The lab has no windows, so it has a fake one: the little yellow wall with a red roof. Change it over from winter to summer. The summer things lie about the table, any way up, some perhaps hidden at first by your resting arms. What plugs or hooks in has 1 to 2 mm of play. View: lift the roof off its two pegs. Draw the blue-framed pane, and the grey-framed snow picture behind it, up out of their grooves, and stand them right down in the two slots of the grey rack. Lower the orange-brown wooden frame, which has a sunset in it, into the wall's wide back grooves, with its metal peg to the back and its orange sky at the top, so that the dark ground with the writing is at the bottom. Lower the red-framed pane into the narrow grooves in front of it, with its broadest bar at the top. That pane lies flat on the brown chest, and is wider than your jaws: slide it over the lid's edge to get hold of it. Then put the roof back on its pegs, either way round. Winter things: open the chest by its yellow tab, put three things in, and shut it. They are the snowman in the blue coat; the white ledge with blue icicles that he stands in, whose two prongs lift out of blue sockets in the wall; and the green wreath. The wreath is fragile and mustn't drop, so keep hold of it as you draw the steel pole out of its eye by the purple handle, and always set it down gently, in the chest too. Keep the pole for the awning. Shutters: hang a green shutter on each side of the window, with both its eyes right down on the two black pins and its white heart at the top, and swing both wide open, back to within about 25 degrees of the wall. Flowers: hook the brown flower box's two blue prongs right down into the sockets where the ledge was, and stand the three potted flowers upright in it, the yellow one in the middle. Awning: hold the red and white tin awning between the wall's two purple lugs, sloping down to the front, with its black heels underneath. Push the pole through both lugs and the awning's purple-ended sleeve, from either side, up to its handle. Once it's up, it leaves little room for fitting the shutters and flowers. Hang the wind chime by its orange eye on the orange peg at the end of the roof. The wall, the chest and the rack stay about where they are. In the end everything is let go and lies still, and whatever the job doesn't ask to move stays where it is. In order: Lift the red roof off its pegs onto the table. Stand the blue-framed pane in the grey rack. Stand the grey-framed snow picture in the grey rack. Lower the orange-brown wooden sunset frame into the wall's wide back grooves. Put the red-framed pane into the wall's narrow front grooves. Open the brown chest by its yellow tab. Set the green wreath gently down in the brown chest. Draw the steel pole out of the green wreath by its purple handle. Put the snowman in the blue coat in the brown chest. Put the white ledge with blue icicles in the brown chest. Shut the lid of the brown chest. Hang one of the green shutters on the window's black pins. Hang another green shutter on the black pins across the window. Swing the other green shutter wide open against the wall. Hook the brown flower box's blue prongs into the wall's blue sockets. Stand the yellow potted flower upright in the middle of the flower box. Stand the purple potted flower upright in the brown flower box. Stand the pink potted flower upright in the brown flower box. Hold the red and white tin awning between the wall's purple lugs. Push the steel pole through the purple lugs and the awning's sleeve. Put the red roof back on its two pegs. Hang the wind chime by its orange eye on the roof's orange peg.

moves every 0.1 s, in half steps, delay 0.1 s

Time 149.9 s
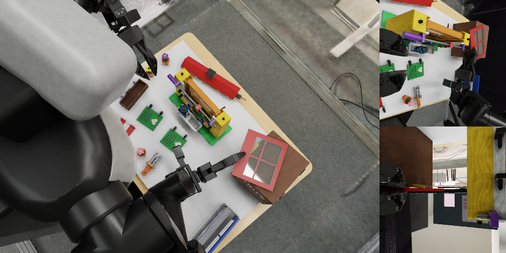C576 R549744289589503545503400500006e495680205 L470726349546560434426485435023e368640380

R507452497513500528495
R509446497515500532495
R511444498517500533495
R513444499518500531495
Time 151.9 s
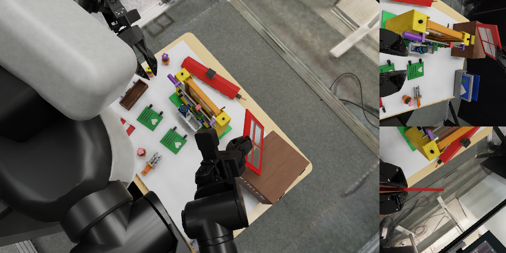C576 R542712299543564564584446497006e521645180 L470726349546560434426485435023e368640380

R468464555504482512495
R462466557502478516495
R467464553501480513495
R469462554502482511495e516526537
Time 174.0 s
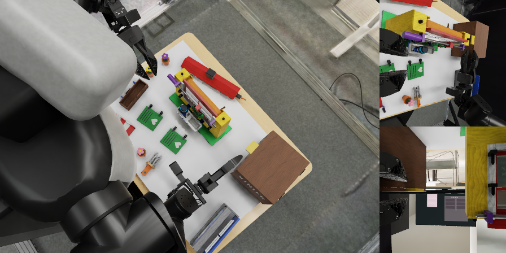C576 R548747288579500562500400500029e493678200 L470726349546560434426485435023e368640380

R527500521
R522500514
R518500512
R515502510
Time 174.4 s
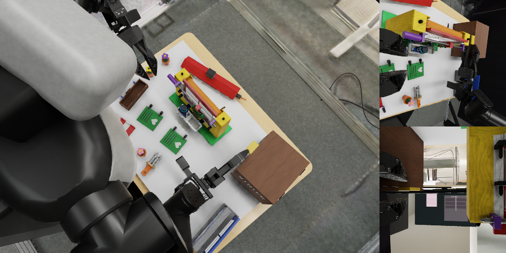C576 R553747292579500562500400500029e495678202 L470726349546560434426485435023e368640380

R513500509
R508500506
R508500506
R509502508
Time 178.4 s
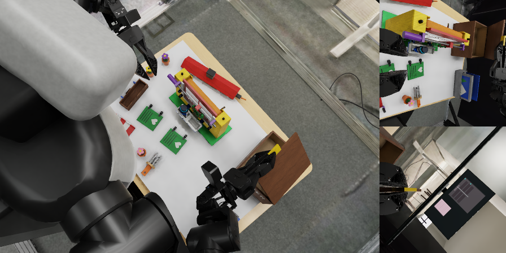C576 R567713284576511564554435447007e510650177 L470726349546560434426485435023e368640380

R534464463526498527494
R536468461524498526494
R537474460524500526495
R537476460525500524494
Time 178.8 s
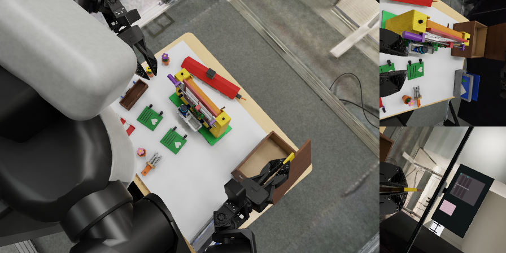C576 R575707276573513567565460436007e515640173 L470726349546560434426485435023e368640380

R539480459525498524494
R541484457526498527494
R541488457524500526494
R536492461522500522494
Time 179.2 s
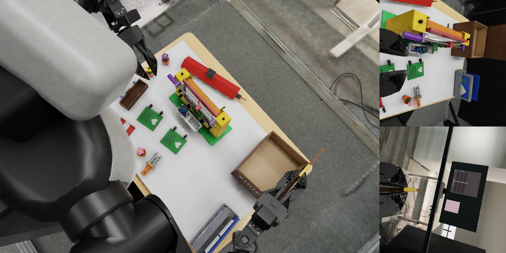C576 R584703267571514569571487431007e517635173 L470726349546560434426485435023e368640380

R522496474514500514494e493498496
R519498479512500511494
R520498477514500512494
R519500479512500511494
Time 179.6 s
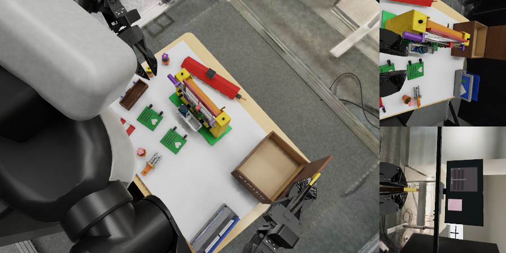C576 R589703262569514571572502430007e517634172 L470726349546560434426485435023e368640380

R511500488506500506494
R509500489504500505494
R511500488506500506494
R509500489506500506494
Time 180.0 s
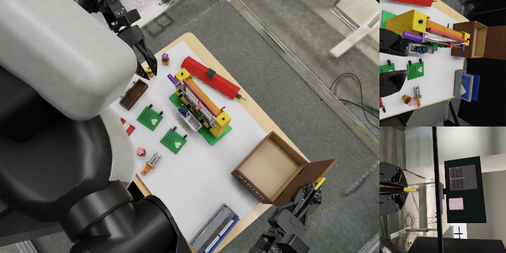C576 R591703260568514572571509430007e517634172 L470726349546560434426485435023e368640380

R509500489506500506494
R509500489506500506494
R509500489507500504494
R506498492
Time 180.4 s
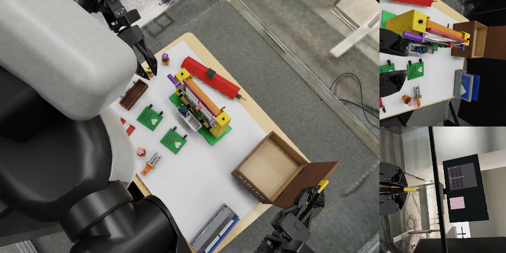C576 R593704258568514572571516431007e517634172 L470726349546560434426485435023e368640380

R502498497
hold
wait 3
R501498498500500500520
R501498498500500500520
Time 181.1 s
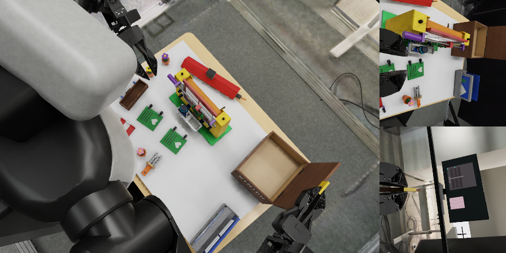C576 R594703258568513572571516431009e517635172 L470726349546560434426485435023e368640380

R498502499499500502516
R496506499499498502507
R496506499
R497506498
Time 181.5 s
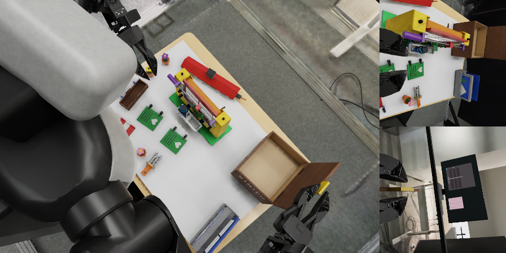C576 R594703258567513573571516432025e517634172 L470726349546560434426485435023e368640380

R497506498
R496506499
R496506499
R496506499
R496506499
R497506501
R497504501
R498504499
hold
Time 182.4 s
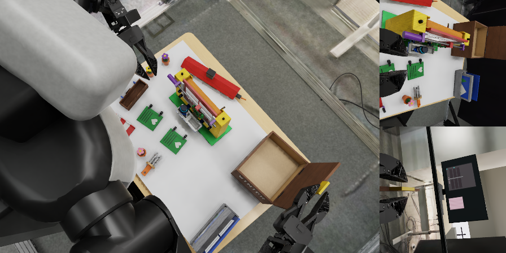C576 R594703258567513573571516432026e517633172 L470726349546560434426485435023e367640380

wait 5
R481498482 L502504501507498493510
R461496464 L502506504514498486510
R453496469 L497508501522498481507
R452494482 L499510502527496477500
R447482508 L495510497523498479500
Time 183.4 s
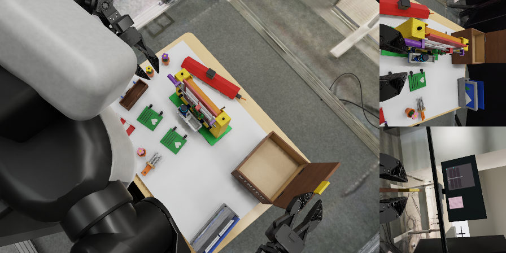C576 R586701252568513573571516431026e518629171 L472727351557562446427507432032e365636380

R441478528 L493510496519498482500
R451478530 L494508494514500486500
R451482530499500502500 L494508494513500487500
R445482535 L498508499516498487500
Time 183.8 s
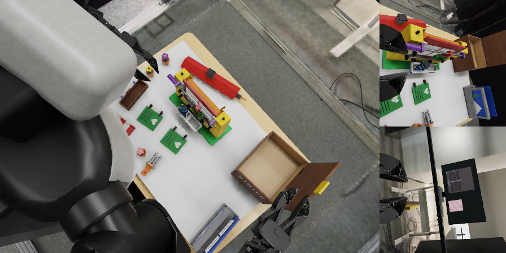C576 R576697257568514572570515430026e521625172 L472728352566560455430526433032e364633380

R437480540 L495508497516498487500
R464488524 L496504495508500491500
R467504528499500502540 L496506495510500492500
R456516538496500499540 L500508500516498487500
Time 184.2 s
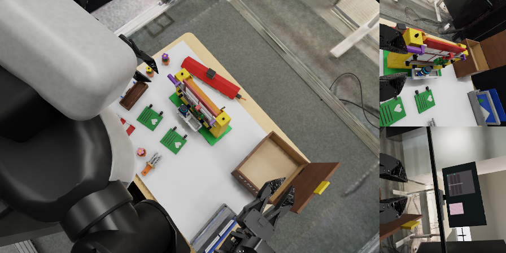C576 R566697263568516572570514430035e520626171 L472729352572559462434539436032e363633380

R450512546500502500538 L496508495516498484500
R457516546500502500521 L498508496516498484500
R460520545498502499510 L498510496516498487500
R461524544498504499500e439558491 L498510496516496487500
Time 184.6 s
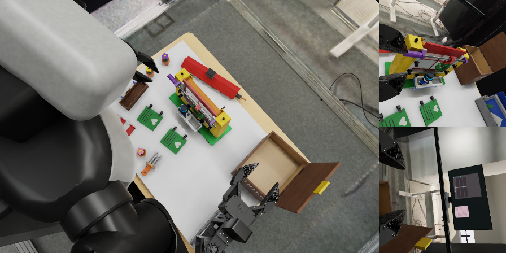C576 R555703271568519571570512430074e511634169 L472730353579554471441555441032e362634379

R476512532e456540494 L499506494508498491500
R476512532500502500500 L497506493508498491500
R465522542 L502506501514498486500
R457526546499502502500 L498510496514498486500
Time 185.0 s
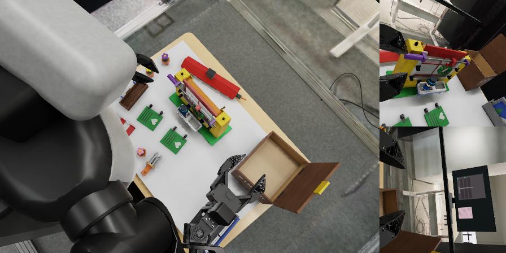C576 R547708278568521570569511429074e502644169 L473731352584549477447566447032e361636377

R476516529 L497508498510498492500
R474514531500502500500 L497508498510498492500
R464524539497502498500 L501506498514498486500
R458530544496502499500 L499510497516496484500
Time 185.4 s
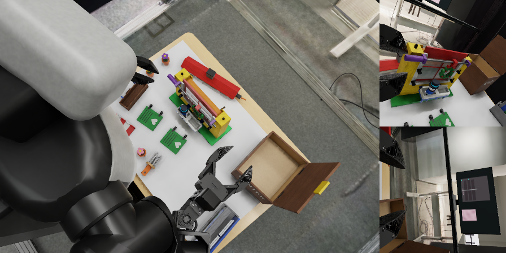C576 R539714285569523569569509428074e494652171 L473732353589543483454576453032e359639374

R476518529e463532516 L498508499508498491500
R476518529500502500500e460532517 L497508498508498491500
R468530534497502501500 L499506502516498487500e489526473
R458534542494502501500 L499510497516496487500
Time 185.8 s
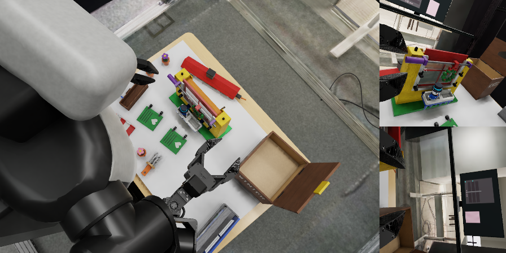C576 R532720292569526567568508427074e486660175 L473733352592536487462584461032e358643371

R476518529 L501506503509496489500
R474518531 L501506503509498489500
R467528538497502498500 L502506501514498486500
R457534543494502501500 L502508501517496485500
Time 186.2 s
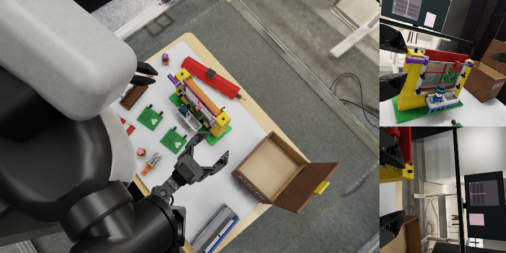C576 R524726298570528566567506426074e480666181 L473734353596528492471591469032e357648366

R474518531 L500506500511498491500
R476518529498502499500e467522528 L501506498509498489500
R468528537497502498500e457528539 L503504502514498486500
R459534543497502501500 L502510501516496487500
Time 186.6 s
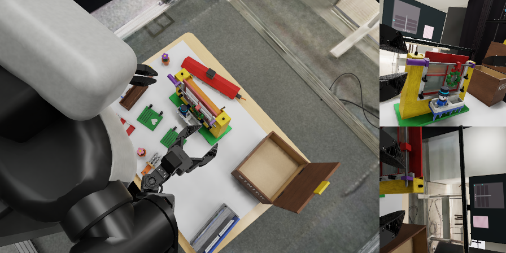C576 R517732305571530564566504425074e473672188 L473734353598520496480596478032e357653362

R474522531 L502506501511498491500
R474520531497502501500 L501506498509498489500
R469526535496502499500 L503504502514498486500
R466524537 L503508499512498489500
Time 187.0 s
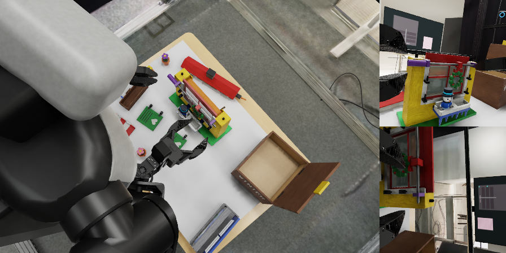C576 R509738312571532563566503425074e467676195 L473735354599511499489599488032e358658358

R476522529496500499500 L502506501511498491500
R488510518 L502504501506498494500
R492504516 L500504500503498495500
R492508516 L503502499506498494500
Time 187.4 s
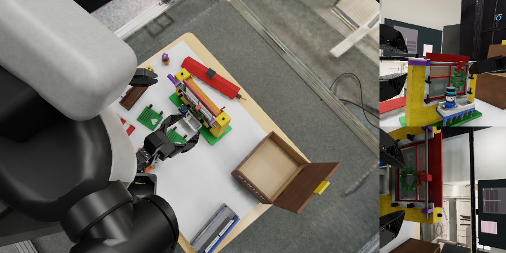C576 R505742316571534562566501425074e463678201 L473736354600505501495600493032e360661355

R492508516 L503504499506500494500
R496506514498502499500 L503500499503500495500
R497504512e516510516 L502502501504498498500
R496502514e522510514 L501502498504500498500
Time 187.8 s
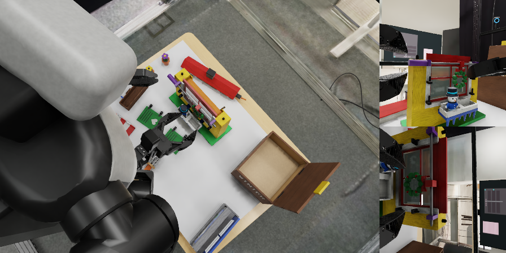C576 R502744318571535561565501424074e463679204 L473736354600503502497600497032e361663354

R497502512 L499502497502500497500
R496504509 L501502498503500495500
R499502509
R503498507
